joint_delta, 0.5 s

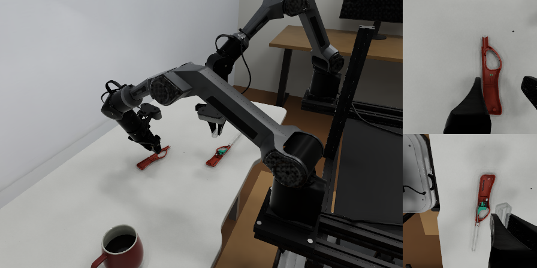R joints 46 129 -81 0 47 -44, 275 -5 115, 0 1 -100, 100 0 0, 15. L joints -10 157 -120 -32 63 109, 465 99 62, -12 -46 -88, -97 26 0, 58. Camera -15 738 611, 35 -76 -54, -91 -42 0

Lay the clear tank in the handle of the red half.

R515550504501451549485 L500500500500500500499
